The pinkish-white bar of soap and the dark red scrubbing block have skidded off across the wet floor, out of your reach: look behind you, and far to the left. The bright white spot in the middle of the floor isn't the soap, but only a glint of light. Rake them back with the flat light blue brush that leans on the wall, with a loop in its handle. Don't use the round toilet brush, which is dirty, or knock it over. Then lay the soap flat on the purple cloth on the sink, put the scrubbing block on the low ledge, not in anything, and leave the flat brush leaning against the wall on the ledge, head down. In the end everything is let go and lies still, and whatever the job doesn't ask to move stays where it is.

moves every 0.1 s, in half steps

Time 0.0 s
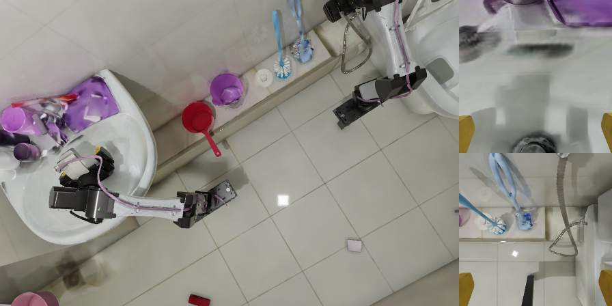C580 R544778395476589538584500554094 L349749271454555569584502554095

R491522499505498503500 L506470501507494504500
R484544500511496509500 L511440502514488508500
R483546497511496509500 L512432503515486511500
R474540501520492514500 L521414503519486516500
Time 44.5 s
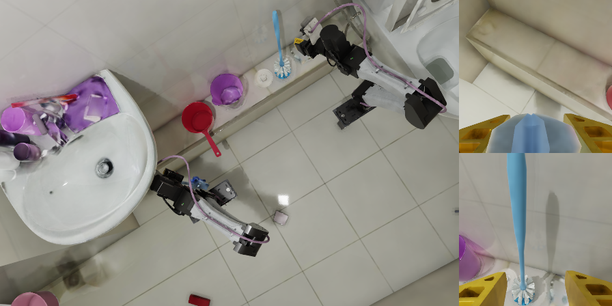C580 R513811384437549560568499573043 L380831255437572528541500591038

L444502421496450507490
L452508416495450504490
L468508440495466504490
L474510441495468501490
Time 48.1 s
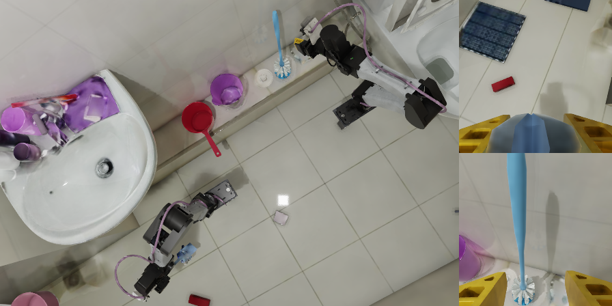C580 R513811384437549560568499573043 L370846150462574444418500557038

L505506404487484511490
L505504420488486509490
L504504421488486509490
L505506417486486508490
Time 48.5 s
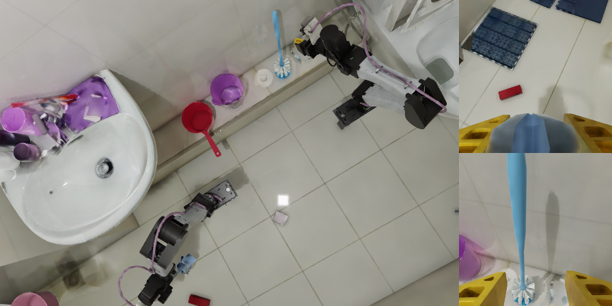C580 R513811384437549560568499573044 L372849138464571439414500551038

L510510404485482510490
L510508423488486509490
L514508425488484509490
L514510420486484508490
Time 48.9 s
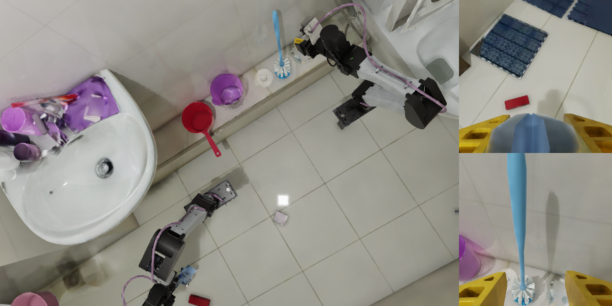C580 R513811384437549560568499573044 L374853127467567434411500545038

L514516409485482510490
L515512427486486508490
L516514428486486508490
L518514422483486509490
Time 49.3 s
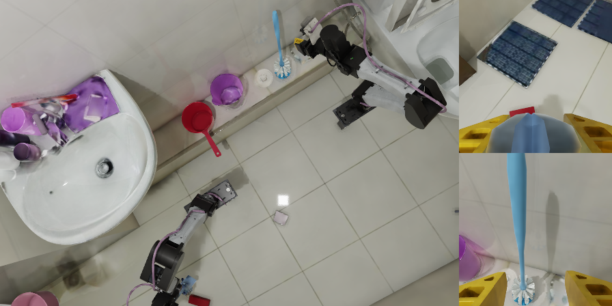C580 R513811384437549560568499573044 L376857116469564429408500540038

L521520408481484509490
L519514428483486509490
L523514430483486509490
L520512426482486508490
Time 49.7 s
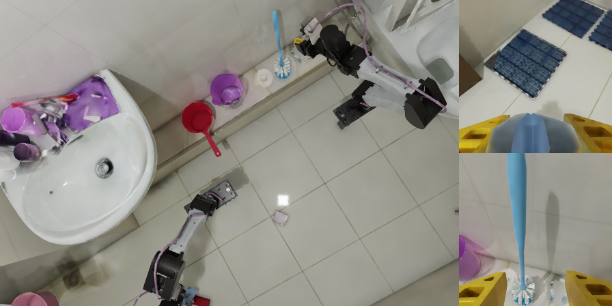C580 R513811384437549560568499573044 L379862107471560425406499535038

L520514419479486508490
L518508441484488507490
L519506451484488507490
L517502455484490507490
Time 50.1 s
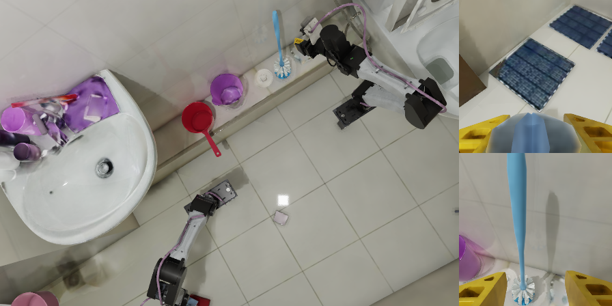C580 R513811384437549560568499573044 L382865097473554420405499531038

L515502451483490506490
L518504457485490505490
L517502463487490506490
L514500469488492505490
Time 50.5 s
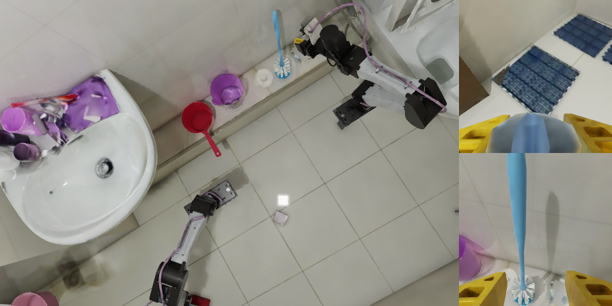C580 R513811384437549560568499573044 L383867092474550417404499529038

L513500470488492505490
L512498475488492505490
L511498481491492504490
L509496484494494503490
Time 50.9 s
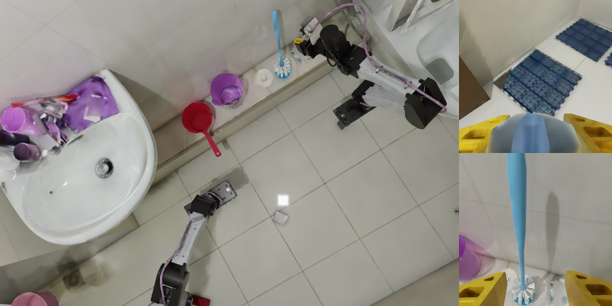C580 R513811384437549560568499573044 L384868090474548416404499528038

L503490490495496501490
L499486495496498500490
L499488497
L499490497
L500490496
L500488496
L500490496
L500490496
L500490496
L499490497
L500490496
L500490496
L500490496
L500490496
L500490496
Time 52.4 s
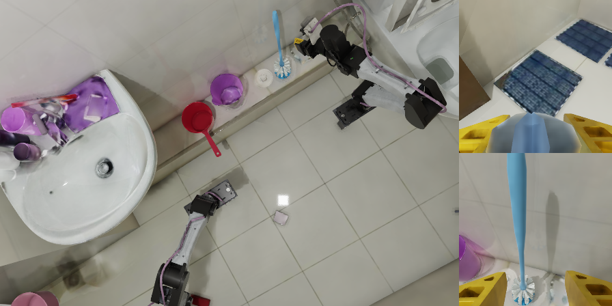C580 R513811384437549560568499573044 L384868090475547416404499528038

L500490496
L500490496
L499490497
L499490497
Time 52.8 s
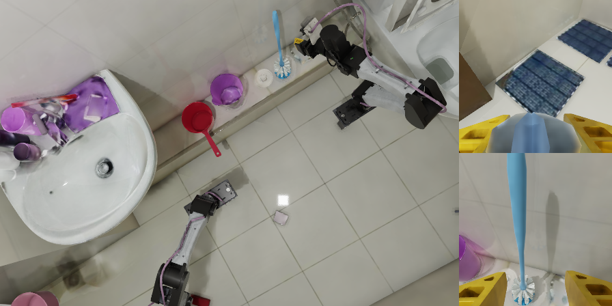C580 R513811384437549560568499573044 L384868090476547415404500527038

L499490497
L499490497
L499490497
L499510497492500502490
L498528499486500504490
